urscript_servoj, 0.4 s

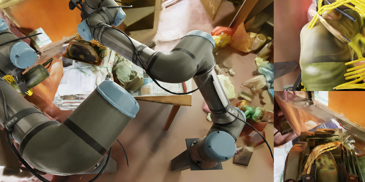R joints -40 -133 -47 -60 101 -17, 641 337 308, 19 52 -83, 94 -34 0, 38. L joints -38 -71 -113 -82 106 -72, 273 564 298, -18 25 -95, 82 57 0, 77. Camera -124 36 931, 49 0 -87, -3 -100 -2
servoj([-0.6937, -2.3260, -0.8140, -1.0390, 1.7643, -0.2978]) # right
rq_move(143) # right
servoj([-0.6653, -1.2339, -1.9711, -1.4322, 1.8532, -1.2631]) # left
rq_move(31) # left

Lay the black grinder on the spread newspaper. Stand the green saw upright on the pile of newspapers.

servoj([-0.6936, -2.3185, -0.8299, -1.0119, 1.7675, -0.2956]) # right
rq_move(254) # right
rq_move(149) # left
